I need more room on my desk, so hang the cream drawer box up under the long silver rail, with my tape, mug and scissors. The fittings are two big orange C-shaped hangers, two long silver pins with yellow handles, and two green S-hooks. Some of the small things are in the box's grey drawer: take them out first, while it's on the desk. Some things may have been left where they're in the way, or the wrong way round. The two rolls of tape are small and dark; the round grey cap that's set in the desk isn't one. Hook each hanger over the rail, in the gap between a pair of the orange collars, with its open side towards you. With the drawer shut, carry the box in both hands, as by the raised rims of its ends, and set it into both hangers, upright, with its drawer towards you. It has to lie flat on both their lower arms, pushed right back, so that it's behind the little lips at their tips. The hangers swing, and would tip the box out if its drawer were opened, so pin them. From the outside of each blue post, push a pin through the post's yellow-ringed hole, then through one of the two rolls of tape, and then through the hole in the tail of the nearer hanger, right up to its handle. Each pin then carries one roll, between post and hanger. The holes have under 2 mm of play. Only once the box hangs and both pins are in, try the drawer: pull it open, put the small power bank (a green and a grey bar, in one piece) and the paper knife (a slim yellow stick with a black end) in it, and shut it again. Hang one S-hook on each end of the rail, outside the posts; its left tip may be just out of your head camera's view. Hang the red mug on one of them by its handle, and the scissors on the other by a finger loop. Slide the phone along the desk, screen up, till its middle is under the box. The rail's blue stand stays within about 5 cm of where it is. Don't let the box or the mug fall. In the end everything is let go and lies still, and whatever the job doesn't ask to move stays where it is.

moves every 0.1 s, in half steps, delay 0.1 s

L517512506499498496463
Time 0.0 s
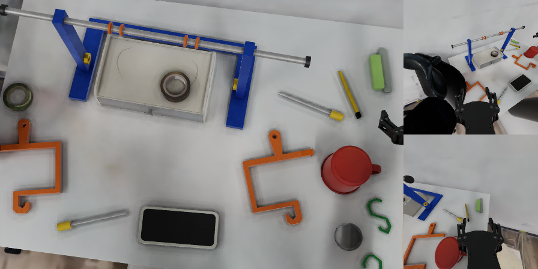C575 R596739323490557582599500512071e573733204 L399713296540559570587501450070e390679173

L532524514499494492462
L560542522500492486475e509564509
L577556530500490482493e514578512
L592558538503488477500
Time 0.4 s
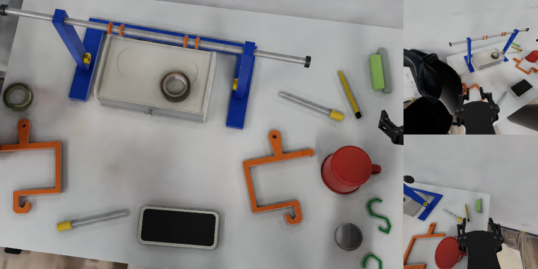C575 R596739323490557582599500512071e573733204 L407720300539557572589495455034e391685174

L598564537501488478500
L604566536501488476500
L604566536501490476500
L604566536501490476500
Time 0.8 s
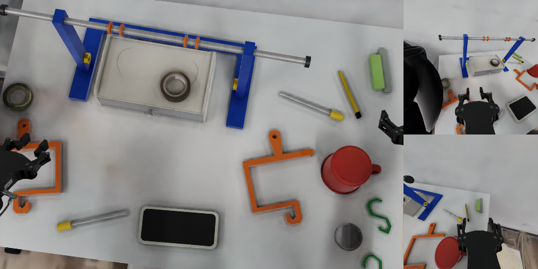C575 R596739323490557582599500512071e573733204 L425734308539550577592481465033e393698179

L602566536499488476500
L602568536499488476500
L600566539501488476500
L598566537501488476500
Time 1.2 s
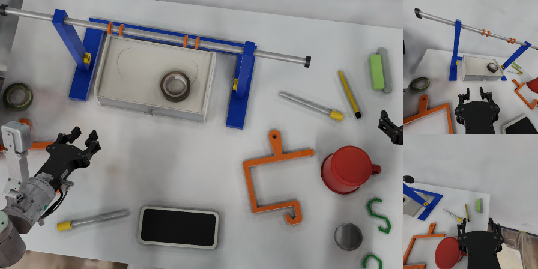C575 R596739323490557582599500512071e573733204 L445748316539544581591467474033e398712186

L596564535499488478500
L581556531500488482500
L571546529500490484500
L551536521500494488500
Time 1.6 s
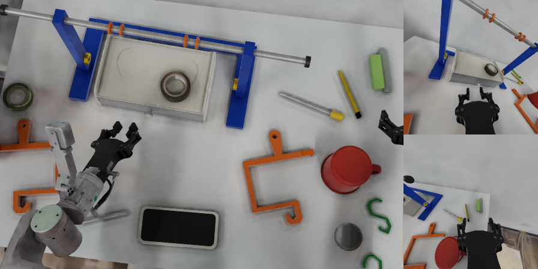C575 R596739323490557582599500512071e573733204 L462760322537538584587455482033e409725193

L539526517501496490500
L519514507499496494500
L508504501
hold
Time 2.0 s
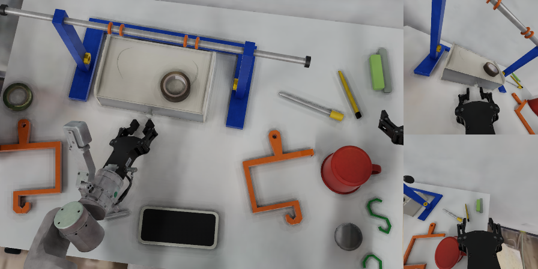C575 R596739323490557582599500512071e573733204 L468765325537537585585449485033e416730195

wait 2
L514500510
L525502519
L523506521
L513508520
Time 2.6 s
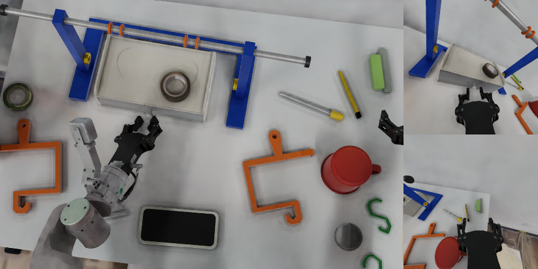C575 R596739323490557582599500512071e573733204 L471765327537536586585449485033e418731197

L506508517
L506508513
L505506505500502502468
L502502502500502502468
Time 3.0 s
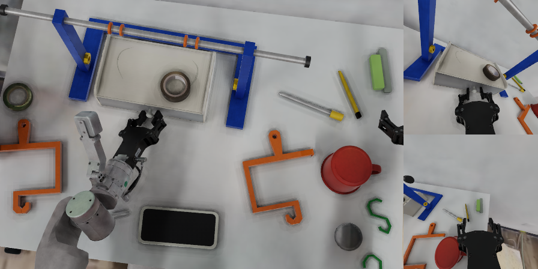C575 R596739323490557582599500512071e573733204 L472766330537536586585450485027e419733200

L500502500500500500481
L500502500500500500488
L500500500500500500488
L500500500500500500488
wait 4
L498500486
L496500472
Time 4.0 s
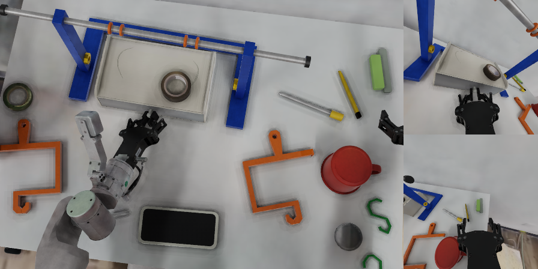C575 R596739323490557582599500512071e573733204 L472766330537536586585450485014e419733200

L493502467
L493500465
L493500465
L493500463
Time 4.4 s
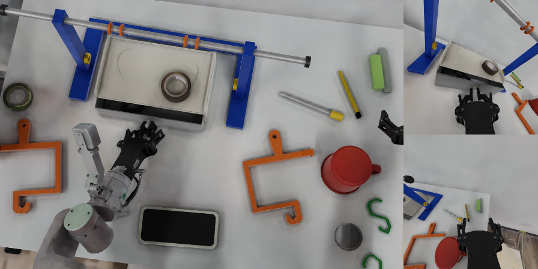C575 R596739323490557582599500512071e573733204 L471766324536536586585450485014e418730195

L493500463
L493500465
L493500465
L493500465
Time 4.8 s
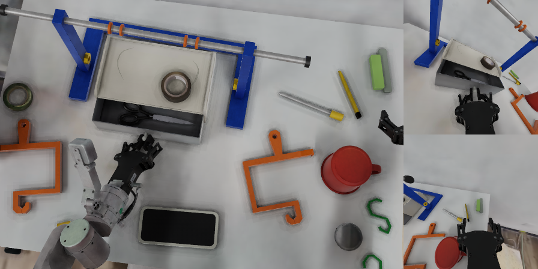C575 R596739323490557582599500512071e573733204 L470766317536536586585450485014e416726188

L493500465
L493500465
L493500463
L493500463
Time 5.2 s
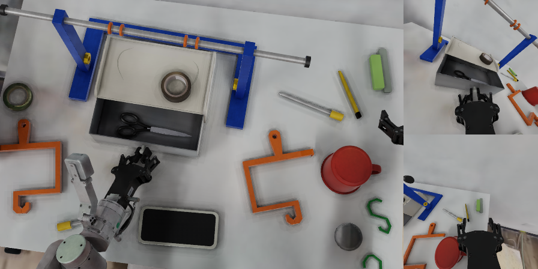C575 R596739323490557582599500512071e573733204 L469766310536536586585450485014e415722183

L493500465
L494500469
L495500480498502500516
L497500492498502500516
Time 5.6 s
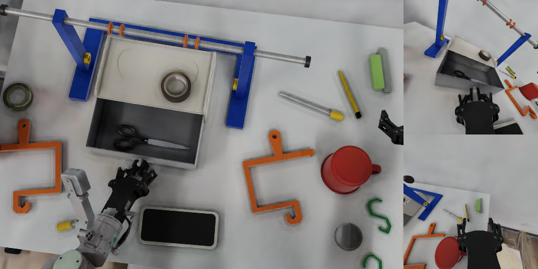C575 R596739323490557582599500512071e573733204 L468766303537536586585450485014e414717178

L498500498500500500513
hold
hold
hold
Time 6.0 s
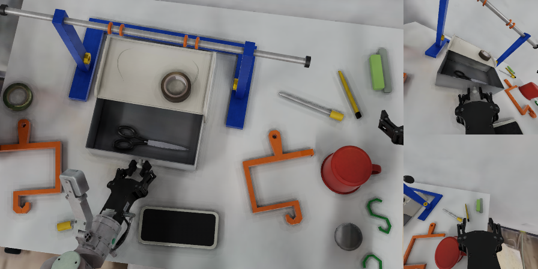C575 R596739323490557582599500512071e573733204 L467766303537537586585450485028e413716178

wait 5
R478504499498494498463 L501502492503504510500
R455506498496486499463 L502502484507506519500
R421510497494476497476 L503502477505508524480
R400514496493470493493 L505502475506508525480
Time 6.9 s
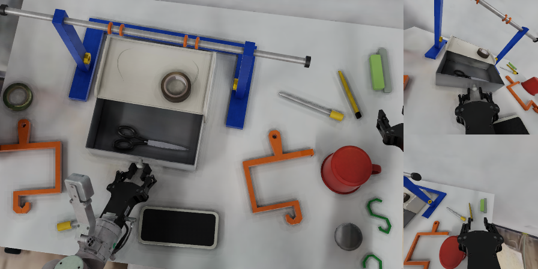C575 R590740323485559579598500519038e574733204 L467767301536537586589459481024e412715177

R380516494491464493500 L503502477507508523488
R376516493491464493500 L505502477507508519500
R374514495491462493500 L502502488501504510500
R372514497491462493500 L501500496
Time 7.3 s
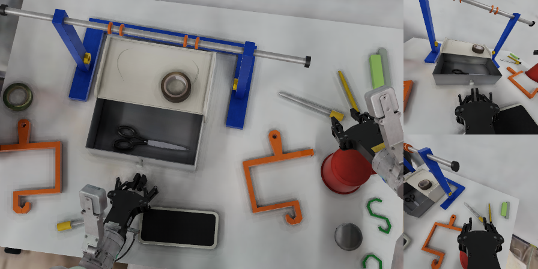C575 R565744322468565569590498543035e577732205 L468767297534539585593474474006e410712176

R377514499491462493500e512496545
R374514497491462493500
R375512499493464493500
R375512499493462493500
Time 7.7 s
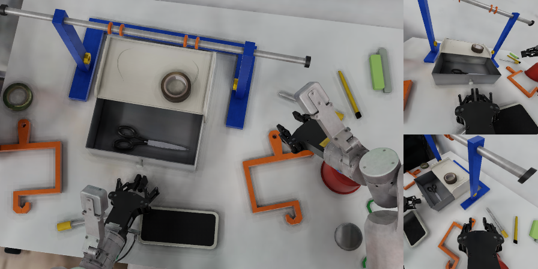C575 R539748320455571554575498566035e580731214 L468767296535539585593474474006e410712175

R375512499491462495500
R375512501491462495500
R375510501493462493500e489474594
R373510501493462493500e481468599
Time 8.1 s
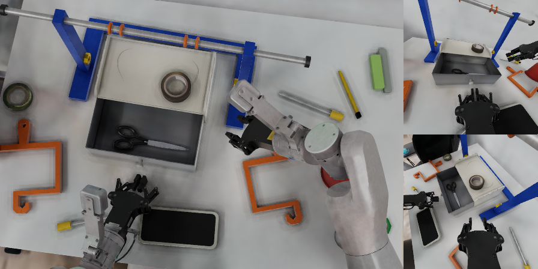C575 R512752319445576534554501584035e578728229 L468767296534539585593474474006e410712175

R379510505493464493500
R379508503493464493500
R395506502495470495500
R409504502495474497500
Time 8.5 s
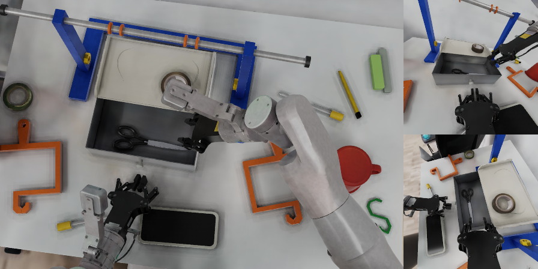C575 R488755318442580515531505595034e571722247 L468767296534539585593474474006e410712175

R434504501495480497500e474460560
R448500501497486496500e487460552
R483500510501494496500
R495498505
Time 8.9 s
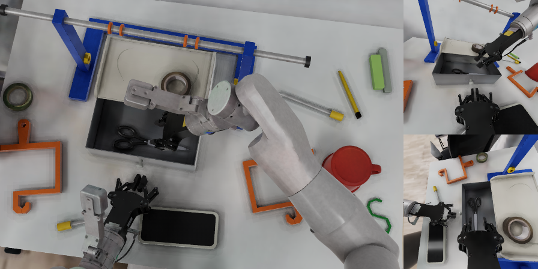C575 R475756318442582505519507598034e565716256 L468767296534539585593474474006e410712175

hold
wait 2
R490516501
R482532502
R477540497
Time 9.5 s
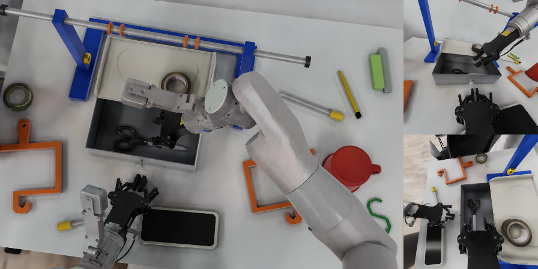C575 R474757319442582506518506598034e564716257 L468767296534539585593474474006e410712175

R479542497e488500502
R479542497e490498503
R486540502
R486528500
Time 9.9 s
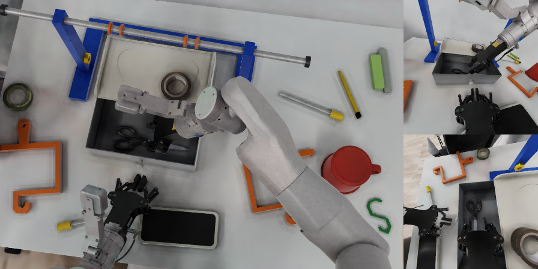C575 R470766319442582505518506598034e561716257 L468767296534539585593474474006e410712175

R490522497
R492518497
R494514499
R496510499500502498488
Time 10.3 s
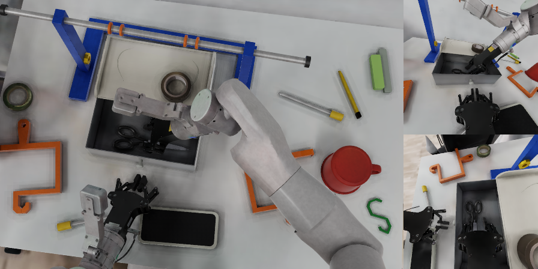C575 R468770319442582505518507598034e559717257 L468767296534539585593474474006e410712175

R498508498500502498488e507492507
R497504496500500500470e509492509
R506502503502500498476
R505500503500500500485
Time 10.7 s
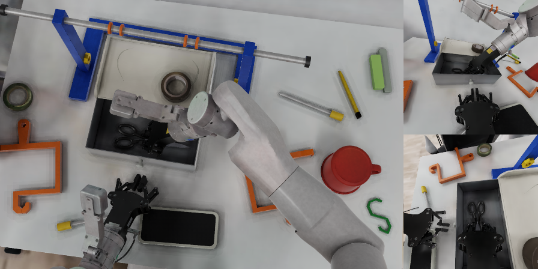C575 R467771318443582505519507598016e559716257 L468767296534539585593474474006e410712175

R502500502500500500485
R502500502500500498485
hold
hold
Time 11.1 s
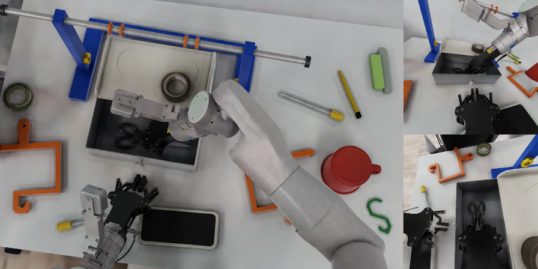C575 R468771319443582506519507598016e560716258 L468767296534539585593474474006e410712175

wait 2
R500478500
R500454500
R498428502
R501416504
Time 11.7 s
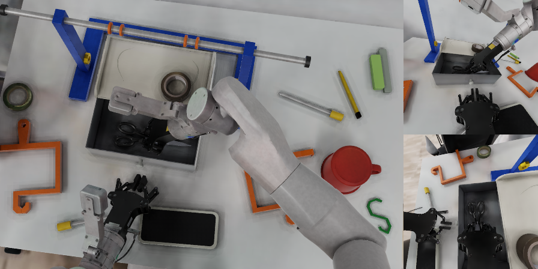C575 R468765318444583505519508598016e560714259 L468767296534539585593474474006e410712175

R506428501
R514444498
R535466487
R548476481
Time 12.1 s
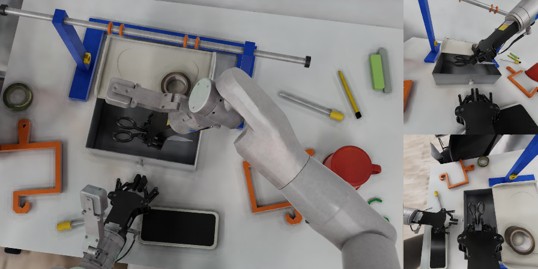C575 R470753317444582505519507598016e565711261 L468767296534539585593474474006e410712176

R576488467e583500474 L502500516
R596492452e601500460 L504500532
R616498446 L506496544
R615498438500500500490 L508496545
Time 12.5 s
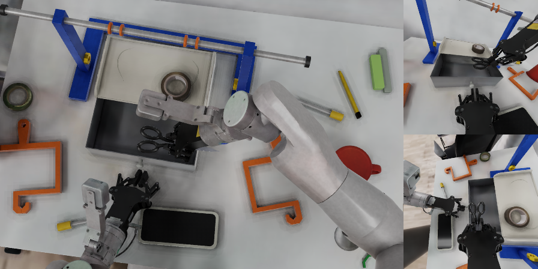C575 R485750309443582505519507598016e580711255 L469768300535540585593474474006e410715178

R609506428 L508496545
R604514421 L508496545
R594522408 L508496545
R589528401 L508496545
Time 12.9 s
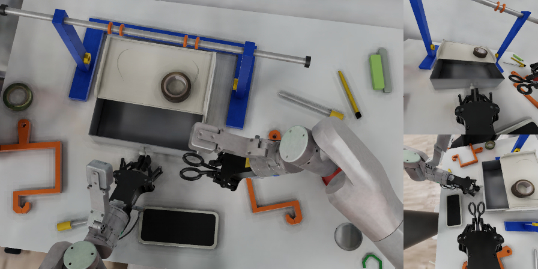C575 R506750295443582506518506598016e600710238 L470768308534540585593474474006e413721184

R579532398 L508496545
R573534399 L510496543
R560534411 L510496543
R552532424 L510496545
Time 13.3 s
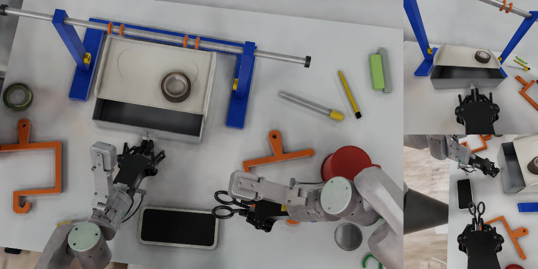C575 R521755277442582506519506598016e613705217 L471768317534540585593475474006e415726190

R535536447 L508496545
R525542462 L510494543
R511548478 L509496535
R507556491 L508496527
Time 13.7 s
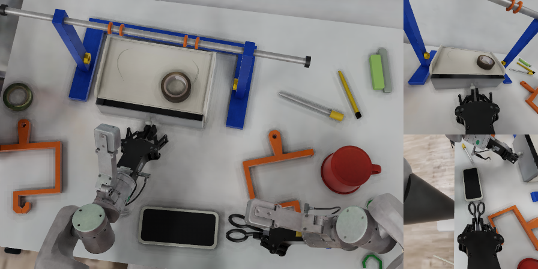C575 R527763268443582506518506598016e617699206 L473768325534540585593475474006e417731197

R499546494 L507498521
R499536496 L507496519
R500518498500500500514 L506496513
R498506498500500500514 L505496505
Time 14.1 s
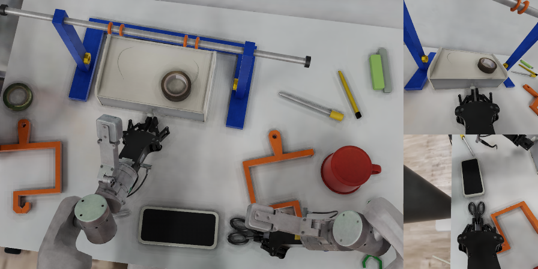C575 R528771267443582505519506598017e616701205 L473767329534540585593475475006e419732200

R498500498500498502512 L504498501
L504498501
L504498501
L504498501
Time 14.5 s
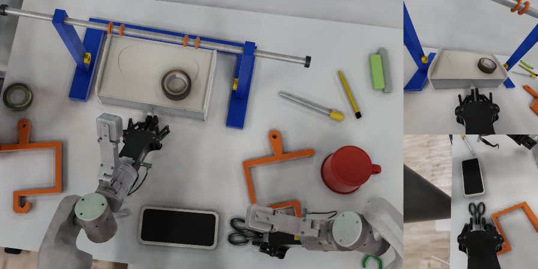C575 R528772267443582505518506598029e616701205 L473767329534540585593475475006e419733200

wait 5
R504492499 L497500480
R510484499 L493500461
R512480500 L486496456495500505519
R512482500 L481488462493500507519
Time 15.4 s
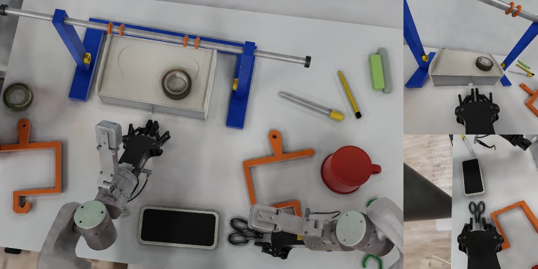C575 R529770267443582505518507598029e617699204 L473766324534540585593474474009e418731197

R518472500 L469466482485500510512
R524460499 L460456491476500513500
R516456510502506500495 L450432519470500518500
R505456520500512500495 L442428534465500523500
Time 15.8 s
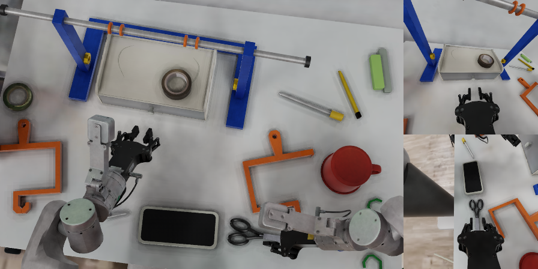C575 R533764267442582505519507598029e619695204 L467761320531556577595478477024e416730198

R488448542500524502500 L440420561467500525500
R477436566500536502500 L442426577465500525500e402470726
R460428588501546506500 L430446592454504535500e365412765
R450424606501554510500 L415448615445504542500e328314802
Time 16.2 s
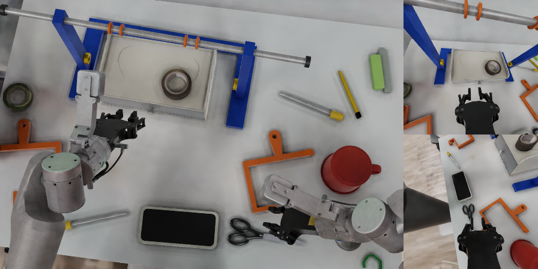C575 R531754277445582516541510591025e617699206 L462752327526572564597481482024e413733222

R443428611502558512500 L402452627444504546500e347276796
R437434614502558512500 L375458634442496550500e387260766
R453452630497572505500e456518631 L356466625454488549500e431290701
R452456650490586503500e420536648 L360464612469482539500e470340635
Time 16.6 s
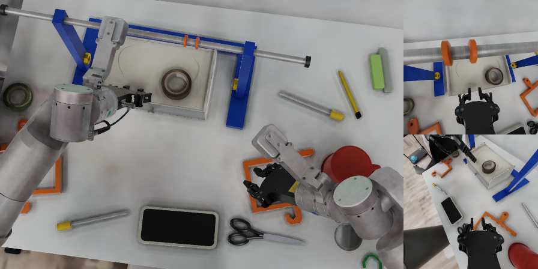C575 R522743294446577533565513574025e609710216 L462750340521589541596489475024e399716255

R442468663486598504500e392540666 L407466575489484522500e487404566
R435480674482606504500e367536680 L468482529499494508500
R433500673476612503500e343530681 L496500501
R430518665472612504500e324520676 L496500501
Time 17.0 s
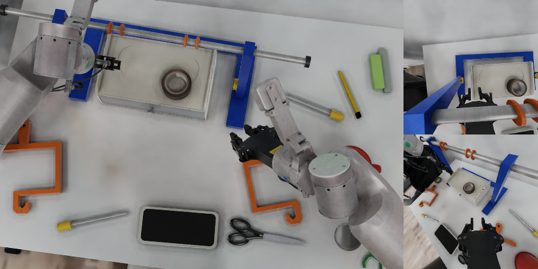C575 R516738316456572553587519546025e599714231 L448746352506594534599499483024e395697270

R430534635472596502500e335504652 Le486470502
R429538599480570503500e365484620 Le482464502
R439516559496530503500 L488498502
R477514541500520500500 L492500501
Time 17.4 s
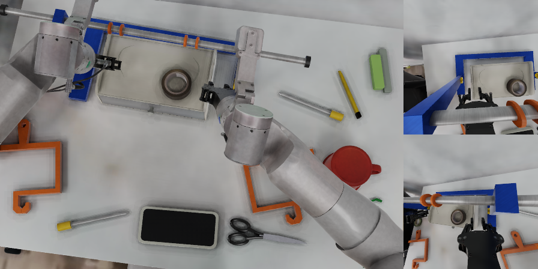C575 R507745339487579559597524490025e576716253 L448746352506594533599499483024e394693271

R487508520500510500500 L496500501
R490500503e499492510 Le492484499
R498496502e507492507 Le492484499
R503496504 L492500501
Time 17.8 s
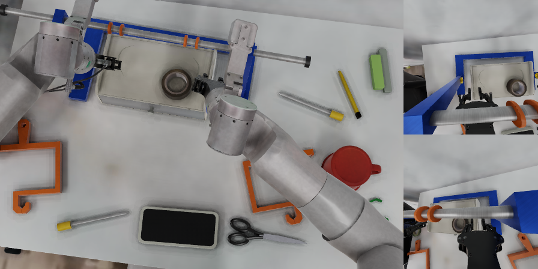C575 R504747343491580560596524483025e571715256 L448746352506594533599499483024e393691271

hold
L496502499
L496502499
hold
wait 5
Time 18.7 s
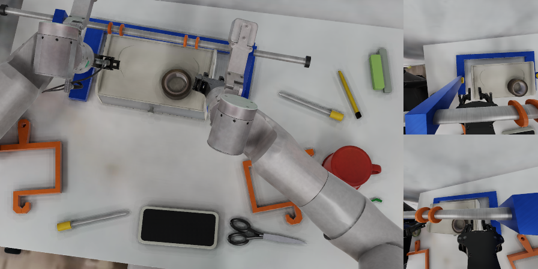C575 R505746343491579560596524483025e571714257 L447746352506594533599500483024e393691271

hold
R495512505 L498512500
R493522509 L496526501502502500500
R493528509498500502500 L498530502
R495526509e503488510 L498528502e496486503
R497526508e506486511 L501524504e497480506
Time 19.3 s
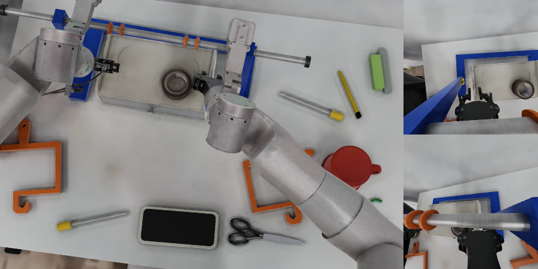C575 R503750345489579560595525484025e571714257 L447751352506594534598500482024e393692270

R504520512 L493518509
R503516508500502498485 L499512506500500500486
R500514502498502500485 L502510502500500500486
R496506501498500500481 L502508500500500500482
